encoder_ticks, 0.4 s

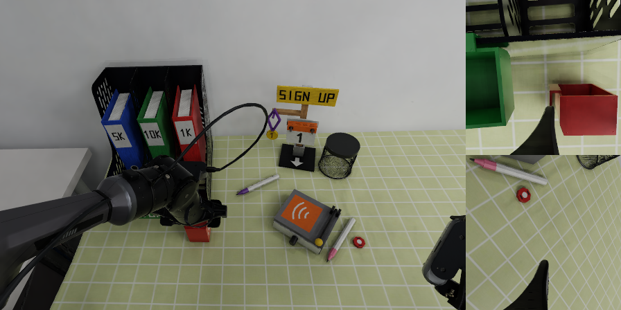R joints 9 38 -24 -13 40 -44, 198 -301 165, 66 -5 -75, 63 -50 59, 83. L joints -35 98 -59 10 44 -38, 300 128 79, 25 -1 -97, -6 -100 -1, 67. Camera 23 24 591, 67 4 -74, 0 -100 -5
2146,2477,1774,1903,2507,1553,83,1646,3164,1379,2161,2546,1616,67

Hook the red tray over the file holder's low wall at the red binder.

2146,2477,1774,1903,2507,1553,82,1651,3174,1390,2170,2521,1600,66
